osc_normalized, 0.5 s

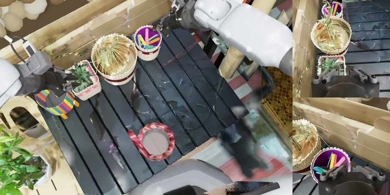R 651 -82 116, 41 45 -79, 69 -72 -5, 7. L 506 213 199, 14 -46 -88, -98 -21 -5, 20. Camera 162 103 1036, 26 -9 -96, -32 -95 0

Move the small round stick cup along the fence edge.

[0.012, 0.008, -0.100, 0.000, 0.000, 0.000, 1.00, 0.000, 0.000, 0.000, 0.000, 0.000, 0.000, 0.54]
